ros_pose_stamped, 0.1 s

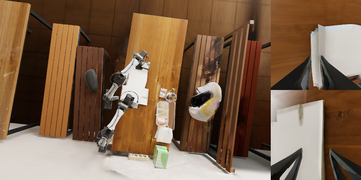R 263 242 50, 41 15 -90, -9 -97 -21, 71. L 305 595 43, 22 -21 -95, -9 -98 20, 26. Camera 278 317 1444, 0 3 -100, 99 11 0
right_pose: {position: {x: 0.2633, y: 0.2416, z: 0.0499}, orientation: {x: -0.972, y: 0.065, z: -0.206, w: 0.092}}
right_gripper: {position: 0.0711}
left_pose: {position: {x: 0.3049, y: 0.5948, z: 0.0434}, orientation: {x: 0.987, y: -0.036, z: 0.116, w: 0.104}}
left_gripper: {position: 0.0258}

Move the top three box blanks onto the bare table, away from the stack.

right_pose: {position: {x: 0.2647, y: 0.2449, z: 0.0415}, orientation: {x: -0.970, y: 0.067, z: -0.217, w: 0.083}}
right_gripper: {position: 0.0700}
left_pose: {position: {x: 0.3021, y: 0.5941, z: 0.0368}, orientation: {x: 0.985, y: -0.034, z: 0.118, w: 0.121}}
left_gripper: {position: 0.0257}
